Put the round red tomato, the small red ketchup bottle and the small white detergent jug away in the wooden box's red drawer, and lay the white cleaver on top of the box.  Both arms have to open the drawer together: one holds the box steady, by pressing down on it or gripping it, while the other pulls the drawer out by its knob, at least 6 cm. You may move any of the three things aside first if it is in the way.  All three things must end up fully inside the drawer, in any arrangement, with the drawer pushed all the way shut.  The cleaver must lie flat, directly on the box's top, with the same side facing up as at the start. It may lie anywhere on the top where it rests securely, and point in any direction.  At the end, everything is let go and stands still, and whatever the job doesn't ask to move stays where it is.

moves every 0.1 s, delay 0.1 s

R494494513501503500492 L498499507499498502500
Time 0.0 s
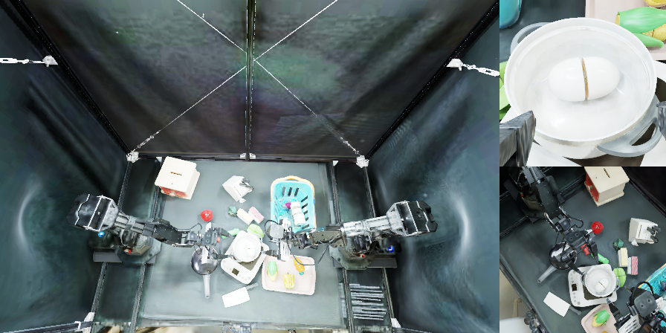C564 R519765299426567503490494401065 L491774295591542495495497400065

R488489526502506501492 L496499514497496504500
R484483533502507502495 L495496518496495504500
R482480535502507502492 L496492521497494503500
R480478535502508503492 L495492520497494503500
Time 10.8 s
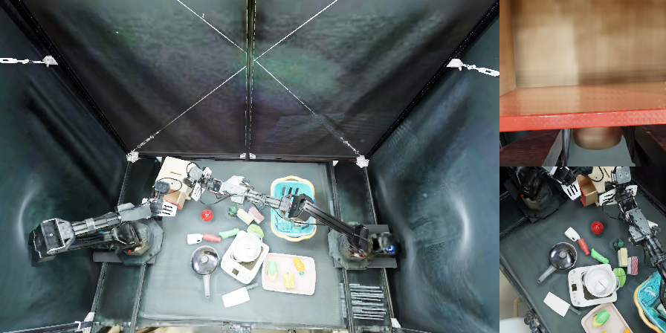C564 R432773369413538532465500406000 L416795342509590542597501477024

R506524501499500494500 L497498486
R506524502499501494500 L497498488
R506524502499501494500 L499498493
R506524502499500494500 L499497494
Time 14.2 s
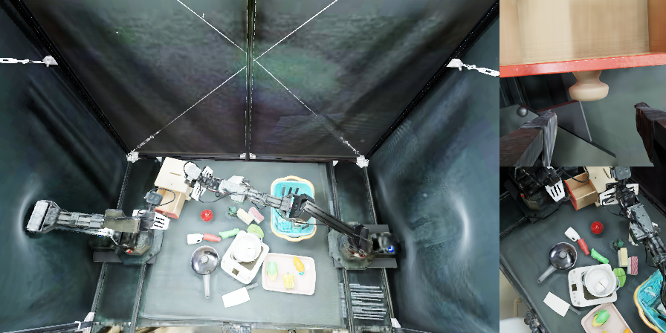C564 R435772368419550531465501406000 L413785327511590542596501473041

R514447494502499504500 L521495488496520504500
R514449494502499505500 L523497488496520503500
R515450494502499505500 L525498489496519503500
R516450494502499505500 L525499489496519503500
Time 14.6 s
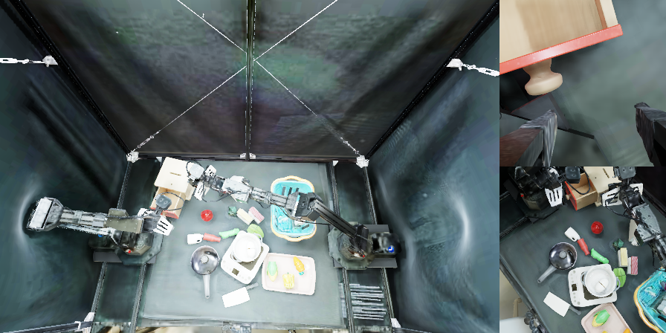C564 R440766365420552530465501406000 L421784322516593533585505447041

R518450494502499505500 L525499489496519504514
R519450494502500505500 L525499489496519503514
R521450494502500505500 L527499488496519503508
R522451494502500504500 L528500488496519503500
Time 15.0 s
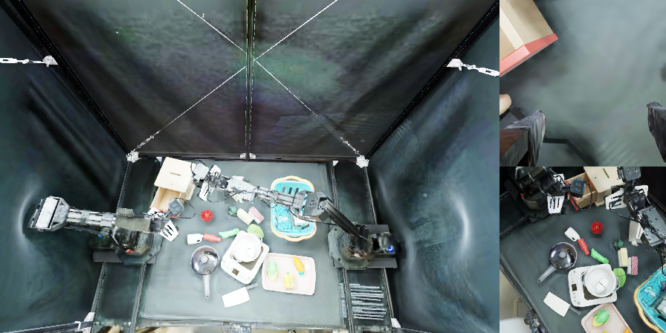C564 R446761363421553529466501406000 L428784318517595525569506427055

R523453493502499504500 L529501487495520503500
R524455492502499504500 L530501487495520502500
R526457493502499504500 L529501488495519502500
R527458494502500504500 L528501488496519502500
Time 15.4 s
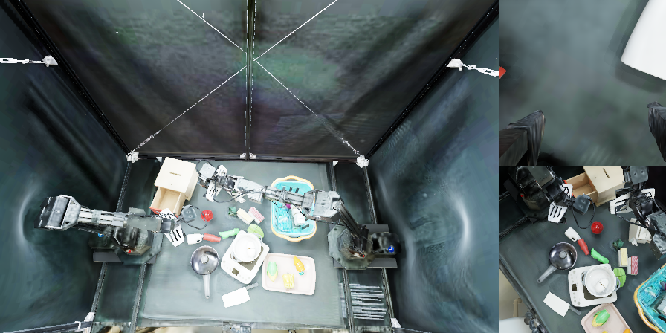C564 R453757360421554529466501406000 L436786313517597516549506413055

R528459493501500504500 L525501489496518502500
R529461493501500503500 L523502490495519502500
R531463492502500503500 L520510492495517502500
R532466493502499503500 L518517494496514501500
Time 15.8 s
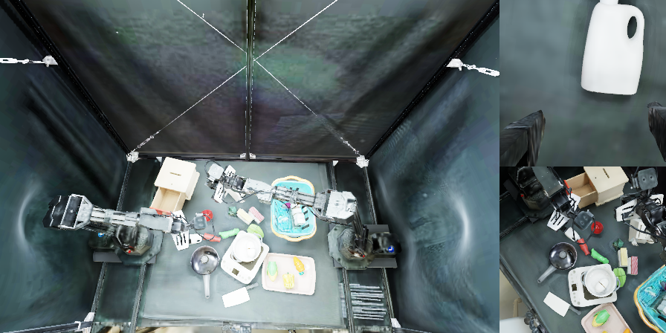C564 R462753357422556528467500406000 L442788309515599507525503403055

R532468492502499503500 L513512496498507500500
R533469492 L508504499
R534471491501500503500 L506498500
R534472491501500502500 L506496500
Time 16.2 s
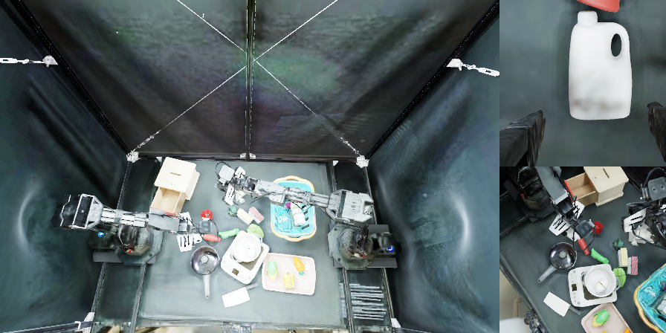C564 R473749353423557527468501405000 L445793308513599504516502401055

R535474491 L505496500
R537475490501499501500 L504497500
R540476489 L504497500
R541478489501500501500 L504497500
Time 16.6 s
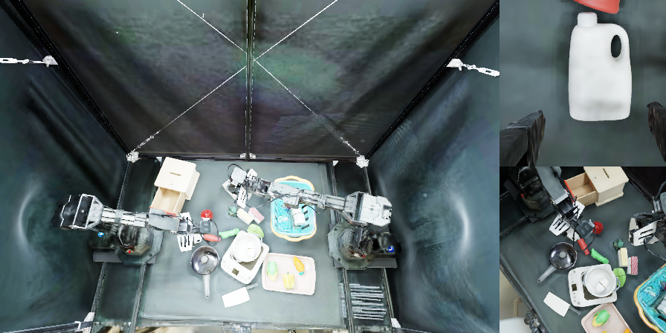C564 R486746348424559526468501405000 L445793308513599504516502401055

R538479490501500501500 L504497500
R533481491 L504497500
R527483493501500501500 L504497500
R517486496 L503498500
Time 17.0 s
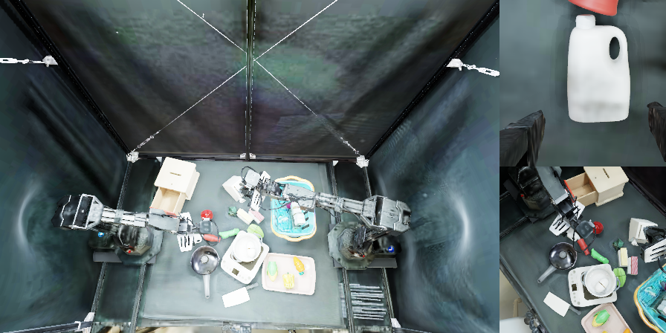C564 R496743345425561525468501405000 L446792308513599504516502401055

R514487497 L502498500
R514488497 L502498500
R514487498501499502500 L501498501
R512487498 L501498500
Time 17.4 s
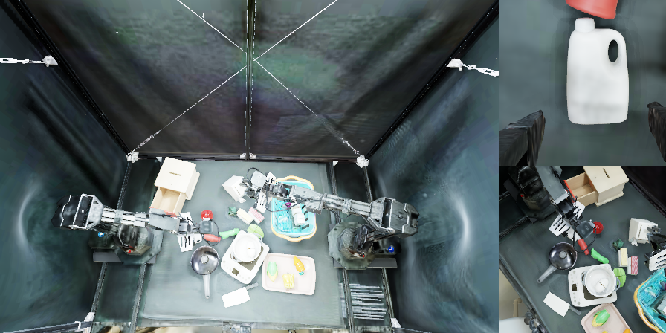C564 R502742343425561525469501405000 L446792308514599504516501401055

R511489499
R510489498 L501498501
R510489498501500501500 L501498501
R510489499 L501498501
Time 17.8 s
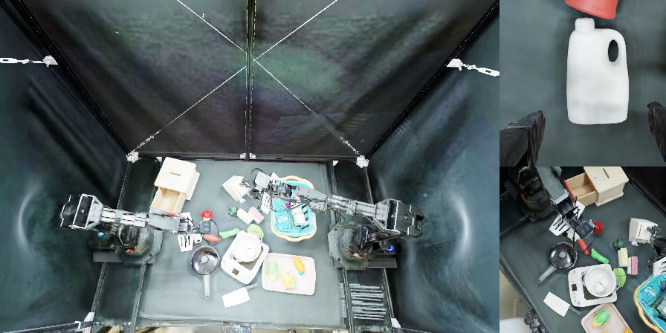C564 R504742342425562524469500405000 L446792308514599504516501401055

R507490500 L501498501
R504490501 L501498500
R502491501
R502490501
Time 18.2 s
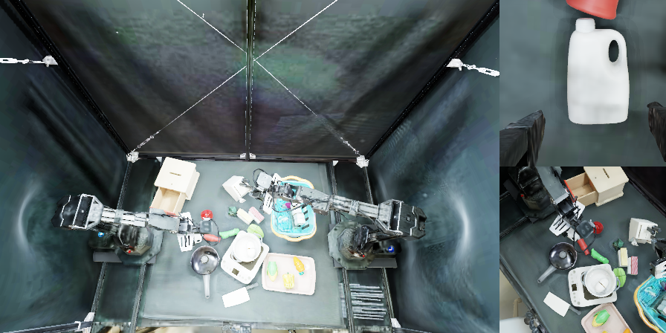C564 R506741341426562524469501405000 L446792308514599504516501401055

R502490501
R502491501
R502491501
R501490501
R501490501
R501490501
R501490501
R501490501
R501492502
R500493502
R500493501
R500493501
R500493501
R500493501
R500493501
R500493501
R500493501
R500494501
R500494501
R500494501
R500494501
R500494501 L499511500500499500500
R500494501 L498522499500498500500
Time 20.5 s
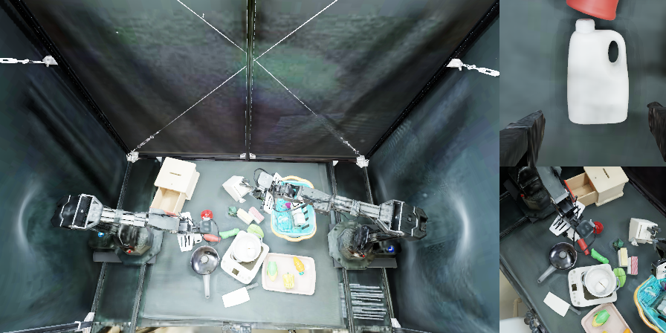C564 R507740341425561525469501405000 L447792308515599504516501401055

R500495501 L496530499
R500496501 L495531499
R500497501 L494528499
R500497501 L494525499
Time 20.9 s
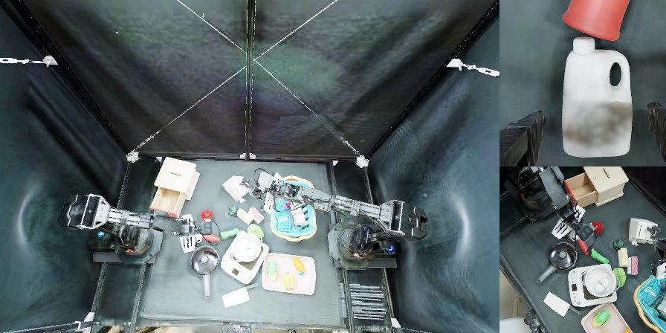C564 R507740341425561525469501405000 L448799308516599504518501402055

R500496501 L493519499
R500496501 L492513500
R500496501 L493508499
R500497501 L493506499
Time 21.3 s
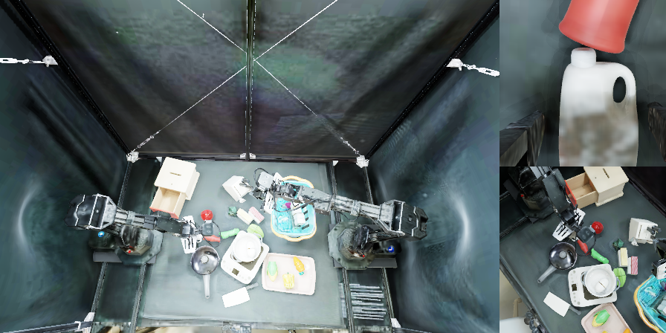C564 R507740342425561525469501405000 L448804308517599504518501402055

R499497501 L492506499500500503460
L493505500500500503460
L493505500500500502460
R499498500 L493505499500500502460
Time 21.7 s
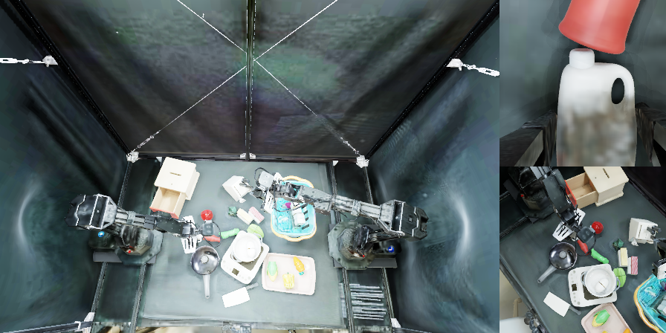C564 R507739342425561525469501405000 L448804308516599504518501402041

L493505499500501502460
L493505499500501502460
L492491500
L491477500
L490468506500495501490
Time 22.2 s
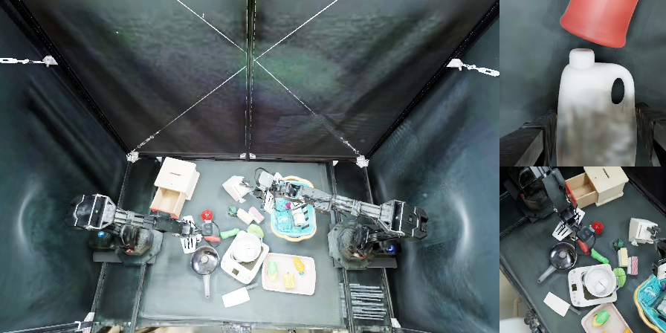C564 R507739342425561525469501405000 L446803308515599504518501402041

L490467512501489500490
L487467518501484499490
L485468521501483499490
L483466524501481498490
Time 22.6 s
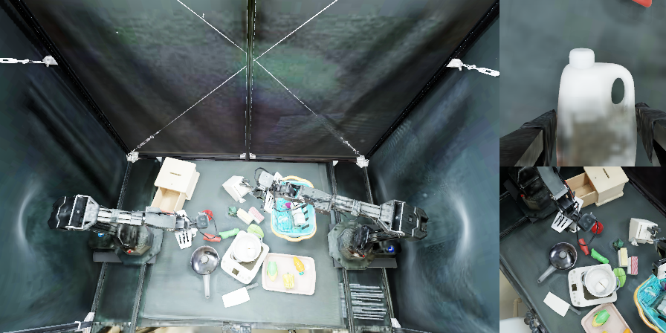C564 R507739342425561525469501405000 L442791312514599506531501405041

L482464525502480499490
L481464526502479499490
L481466527502479499490
L481472527502479499490
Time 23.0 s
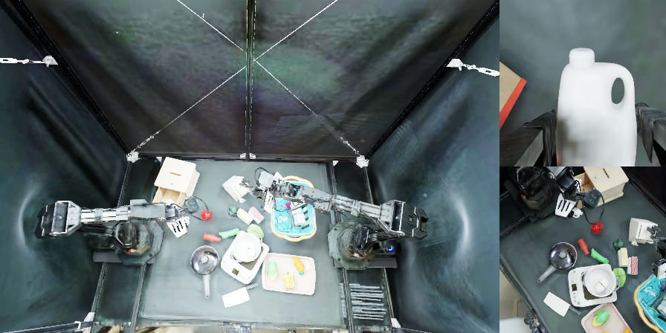C564 R507739342425561525469501405000 L436779321514598511553502415041

L481477526502479499490
L482482525502480499490
L483486524502481499490
L484490523501482499490
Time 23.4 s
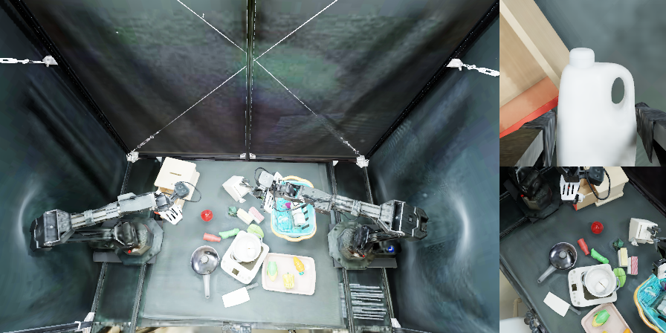C564 R507739342425561525469501405000 L430771329513598517573502432041

L485493523501482499490
L485497523501482499490
L484500522502482499490
L485501521502483499490
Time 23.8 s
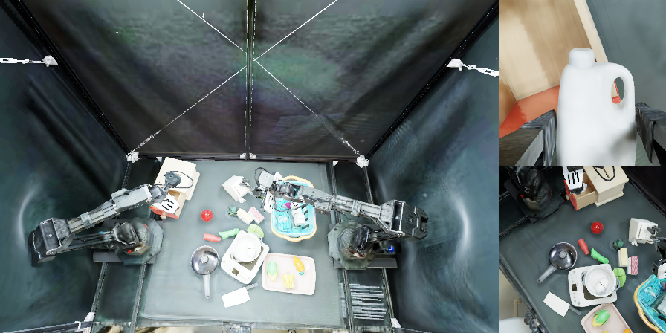C564 R507739342425561525469501405000 L424769337510597520586501449041

L487502517501486500490
L488504514500489500490
L493504509500493501490
L494504507500494501490
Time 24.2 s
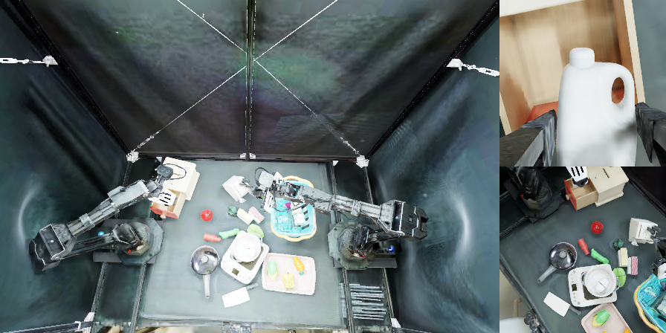C564 R507739342425561525469501405000 L420769343509597524593500464041

L494504506500495501490
L493505507500494501490
L493505508499493501490
L493505507499494501490
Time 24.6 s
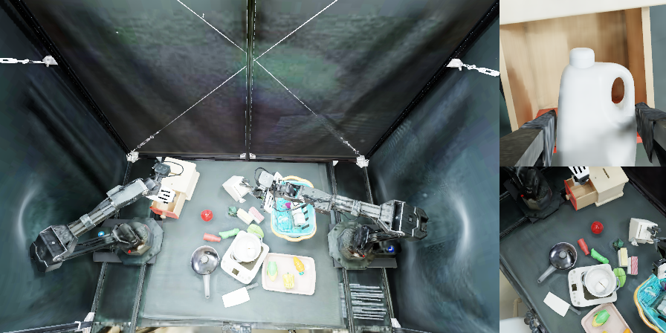C564 R507739342425561525469501405000 L419769346508597525595500470041

L493505507499494501490
L495505504499496501490
L497504501
L498504500
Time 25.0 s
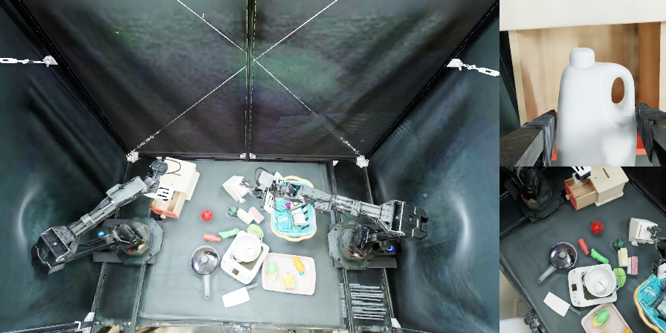C564 R507739342425561525469501405000 L417769348507596525597500475041

L499504500
L499504500
L499504500
L499504500
L499504500
L499503499
L498502499
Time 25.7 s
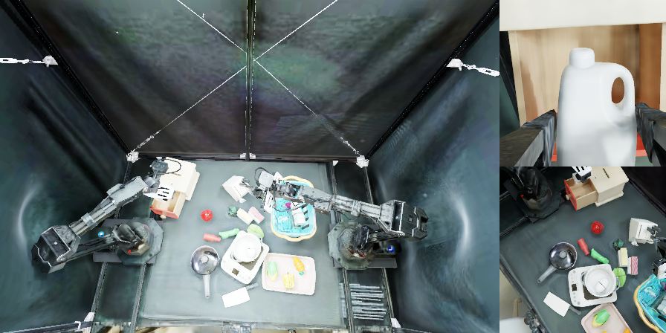C564 R507739342425561525469501405000 L417770348506597525597500476041

L499502499
hold
hold
L499502499
hold
L499502499
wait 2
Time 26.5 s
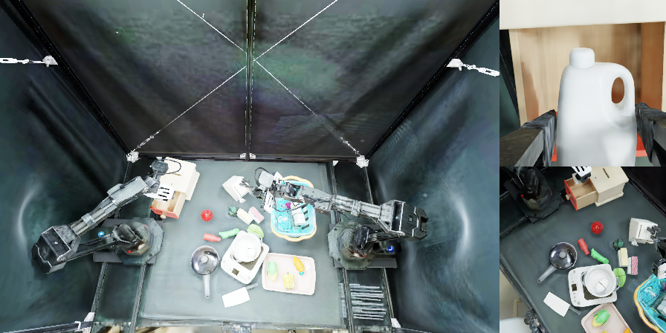C564 R507739342425561525469501405000 L417770348506597525597500476041

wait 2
L498514495496499501490
L497528489492499503490
L497533487490499503490
L498535490493499501490
L498536494497499500490
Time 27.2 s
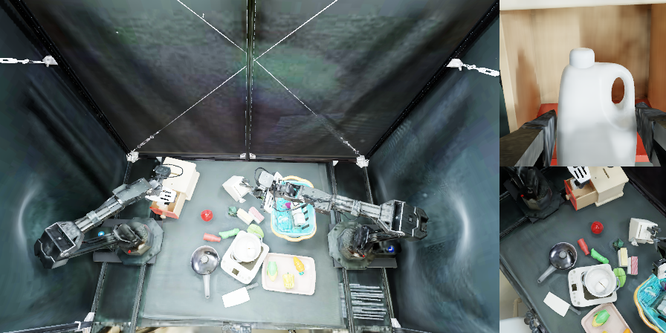C564 R507739342425561525469501405000 L416779344502599516597502477041

L498538497
L499538498
L499531498
L499524498
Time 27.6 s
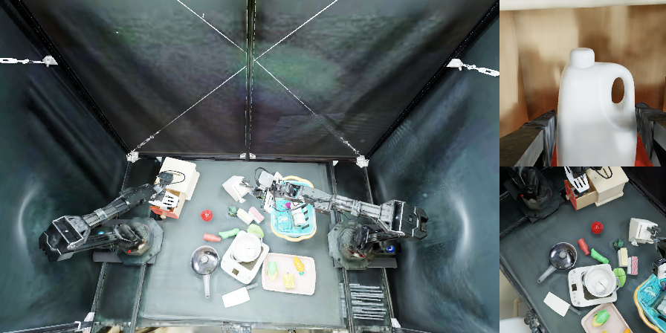C564 R507739342425561525469501405000 L416792343502599515597501477041

L499514498
L499508498
L499504499500500500514
L499502499500500500505
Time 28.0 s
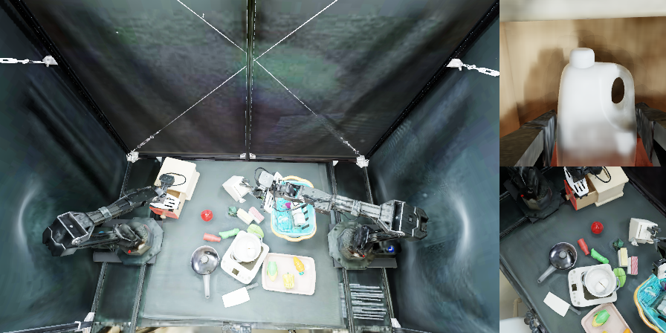C564 R507739342425561525469501405000 L416797343503599515597501477041

hold
L499501498
hold
hold
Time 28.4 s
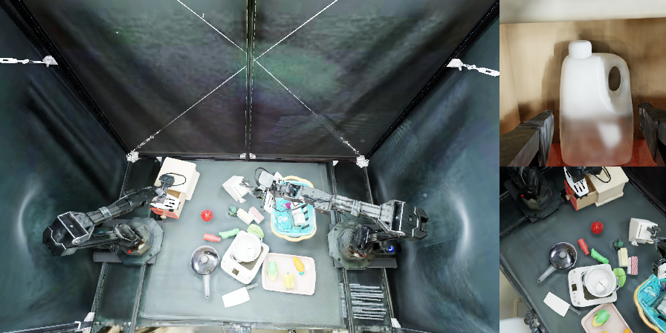C564 R507739342425561525469501405000 L415797343503599515597501477045

L499483499
L499465499
L503451502
L506447504
L514455503
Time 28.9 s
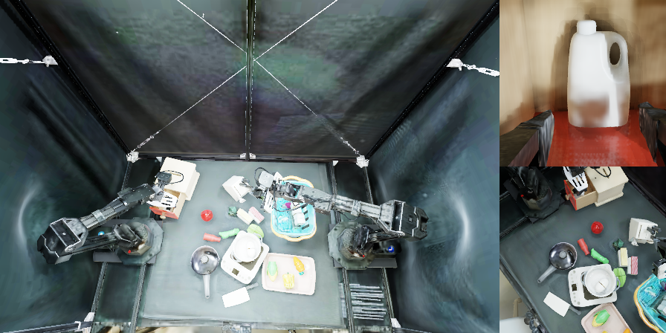C564 R507739342425561525469501405000 L414787342501599514598502478045

L521464501
L528476499503502498500
L529486498504501498500
L531492498504501498500
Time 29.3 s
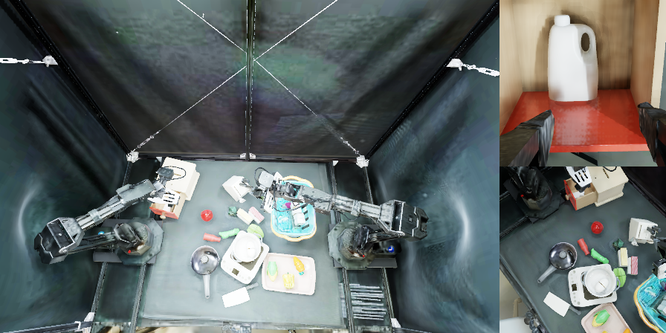C564 R507739342425561525469501405000 L420777341501599515598502478045

L533495498503502498500
L535497498504502498520
L537498497504501498520
L540500496504501498511
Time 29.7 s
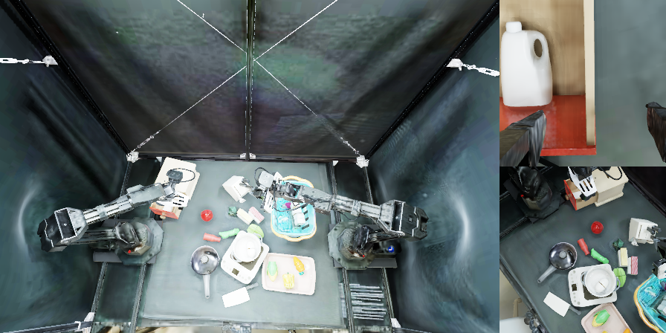C564 R507739342425561525469501405000 L430778339502598518598502478058

L543502495504501498500
L545504495504501498500
L545506495504502497500
L531502498503502497500
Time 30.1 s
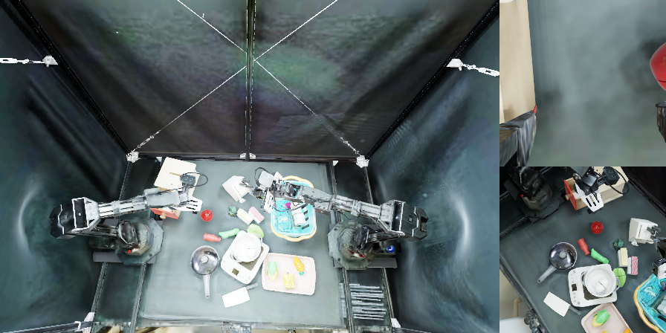C564 R507739342425561525469501405000 L444781337502598522598503478064

L528502499503501498500
L528502498503500498500
L529503497503501497500
L521499498502502497500
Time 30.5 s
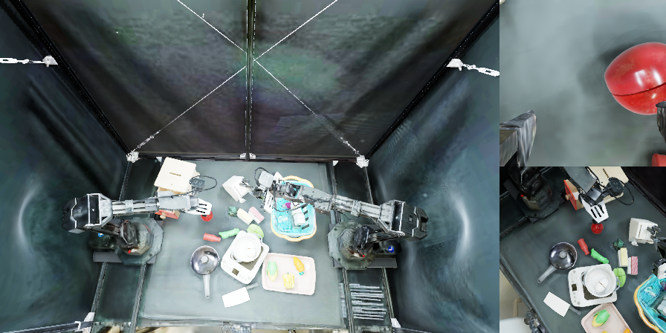C564 R507739342425561525469501405000 L452784335502597524598503478064

L516501500501501498500
L514503501
L513504500502500497500
L513502500502501497500
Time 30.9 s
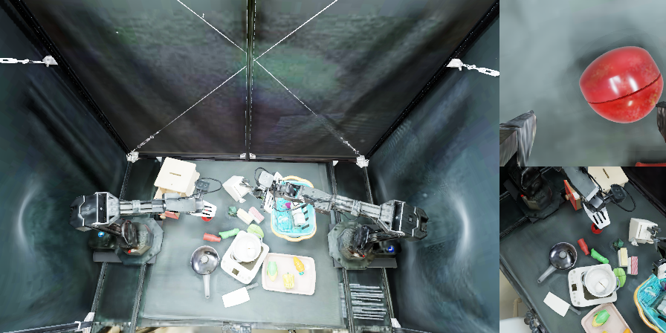C564 R507739342425561525469501405000 L456787335503597525597503478064

L511502500502501498500
L510502500
L509502500
L511500500501501497500
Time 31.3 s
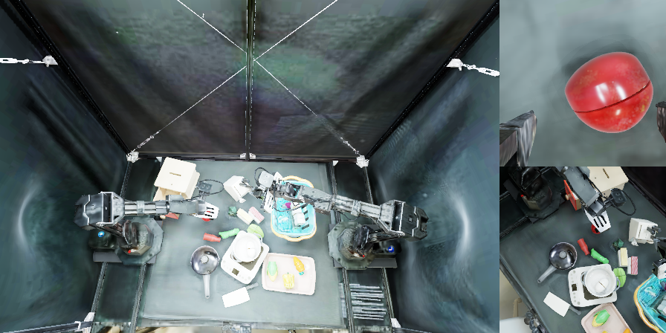C564 R507739342425561525469501405000 L458790334503597526597503478064

L509498500
L508496501
L505496501
L506495500
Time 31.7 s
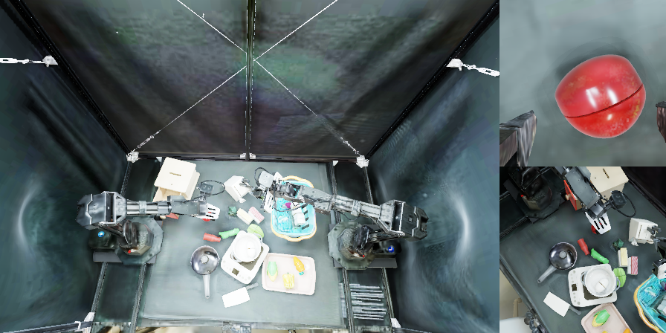C564 R507739342425561525469501405000 L460791334504597526597502477064

L505494501
L504495501
L505494501
L504494501
L505494501
L504495501
L505494501
L504495501
L504495501
L504494501
L504494501
L504495501
L504494501
L505494501
L504495501
L504495501
L505494501
L504494501
L504494501
L504494501
L504495501
L504494501
L505496500501508499500
L505497500501516499500
L505498500500521498500
L503500499500521498500
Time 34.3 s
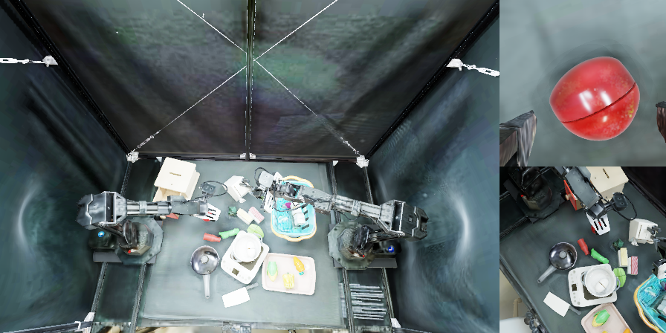C564 R507739342425561525469501405000 L461791334507596526594502466064

L502499500500521498500
L501499500500520498500
L501499500500520498500
L500500500500520499500
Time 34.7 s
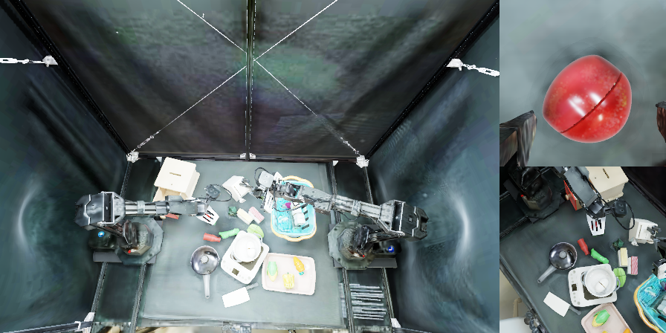C564 R507739342425561525469501405000 L461792333514596522581502441064

L500501501500520499500
L501501501499520498500
L500512501499513498500
L501522501500506498500
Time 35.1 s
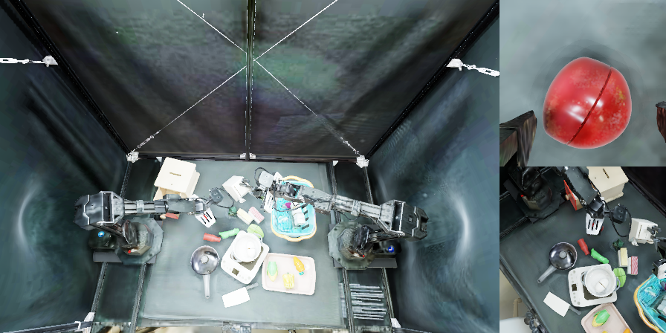C564 R507739342425561525469501405000 L461794333519597517563502422064

L500525500
L499522500
L499513500
L499507500
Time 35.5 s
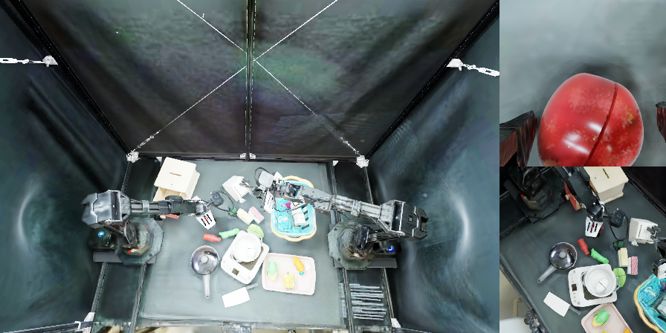C564 R507739342425561525469501405000 L462802333520596517560501420064

L499503501
L498501501
L499501500500500499460
L498500500500500499460
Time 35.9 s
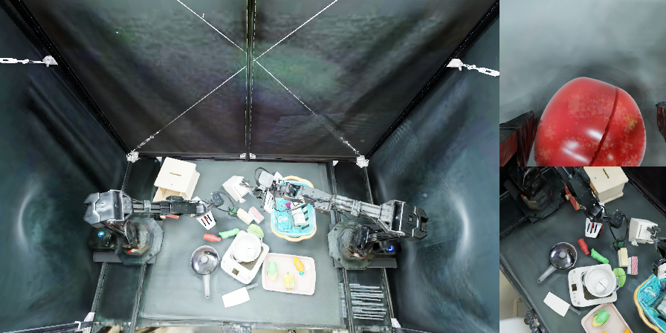C564 R507739342425561525469501405000 L462803333521596517559501420057

L499500501500499499460
L499499501499499500460
L499499501500499500460
L499499501500499500460
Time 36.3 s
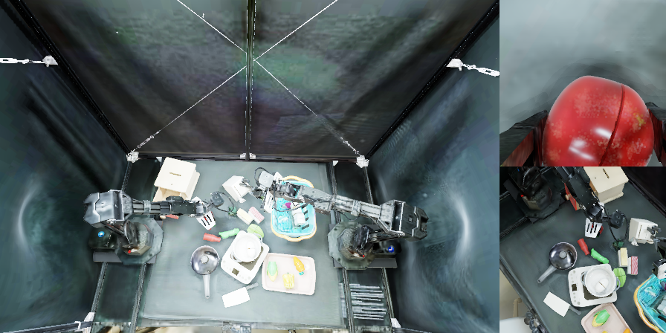C564 R507739342425561525469501405000 L462803333521596517559501420050

L498485501
L497470501
L491462505500495498490
L487461508500491497490
